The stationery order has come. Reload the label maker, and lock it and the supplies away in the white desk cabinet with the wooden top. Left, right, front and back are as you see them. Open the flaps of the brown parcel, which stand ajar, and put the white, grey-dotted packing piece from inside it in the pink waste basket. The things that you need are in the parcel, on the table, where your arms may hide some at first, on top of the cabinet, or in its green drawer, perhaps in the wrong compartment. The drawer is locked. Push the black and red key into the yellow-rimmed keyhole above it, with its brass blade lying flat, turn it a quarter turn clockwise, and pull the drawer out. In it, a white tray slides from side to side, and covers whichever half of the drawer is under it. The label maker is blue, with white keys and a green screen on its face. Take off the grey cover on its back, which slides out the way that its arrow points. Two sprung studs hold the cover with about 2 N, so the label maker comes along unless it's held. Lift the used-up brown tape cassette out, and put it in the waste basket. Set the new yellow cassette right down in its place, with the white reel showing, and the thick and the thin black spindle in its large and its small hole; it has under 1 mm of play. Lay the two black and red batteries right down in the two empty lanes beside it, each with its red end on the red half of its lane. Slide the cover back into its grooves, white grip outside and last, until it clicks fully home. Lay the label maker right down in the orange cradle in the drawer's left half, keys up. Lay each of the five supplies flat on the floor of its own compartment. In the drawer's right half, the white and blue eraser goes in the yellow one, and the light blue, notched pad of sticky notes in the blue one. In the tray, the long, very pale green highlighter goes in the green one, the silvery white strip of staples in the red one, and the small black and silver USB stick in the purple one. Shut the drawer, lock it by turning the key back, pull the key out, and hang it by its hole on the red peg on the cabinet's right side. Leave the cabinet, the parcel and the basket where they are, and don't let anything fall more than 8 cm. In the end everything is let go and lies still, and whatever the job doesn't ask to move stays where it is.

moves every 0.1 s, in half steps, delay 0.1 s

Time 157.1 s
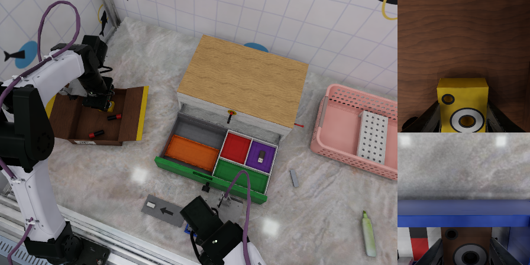C567 R514683256506599512594499465033 L424684352492600502511499599033

R500500500500500500490 L500500500498500501489
R500500500500500500490 L500500500500500500489
R500480500 L500466506508500499490
R500460500 L501432515518500498490
R504418501 L503400520526500497490
R510376503503502501490 L505368526535500498490
R541360519507504508490 L527356503535514496490
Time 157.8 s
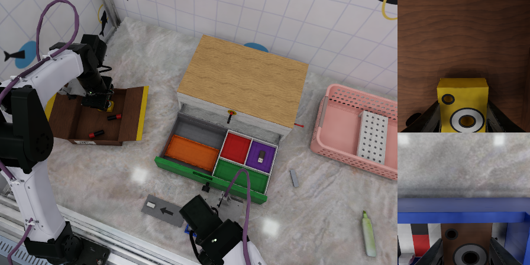C567 R514680256507599511594498465033 L424681352493600503511497599033

R577364530513508512490 L547362477528526496490
R591396539512508510490 L559392453518534498490
R578420544512504509490 L568424441511540500490
R555436550512500509490 L564442441508540499490
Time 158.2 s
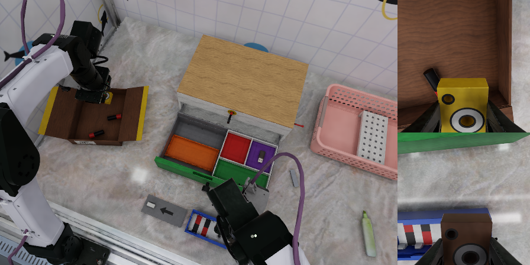C567 R525664262503599517590505458033 L430665348494599514519487597033

R531446540512496509490 L543454459508532499490
R532446546514496508490 L541450462510532498490
R534446553515496507490 L547448459511534496490
R544442569518500508490 L557448447511538496490
